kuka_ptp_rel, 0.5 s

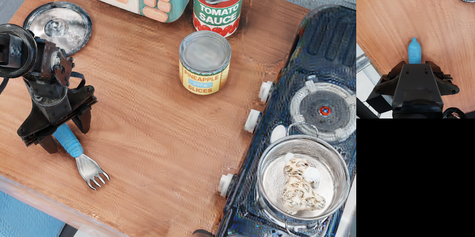R joints 23 19 39 4 30 -47, 240 101 22, 0 0 -100, 92 -40 0, 35. Camera 22 -177 666, 41 22 -88, 47 -88 0

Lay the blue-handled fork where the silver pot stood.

PTP_REL {A1 1.23, A2 -8.58, A3 -4.63, A4 -1.07, A5 13.30, A6 2.29}
GRIP(36.7)
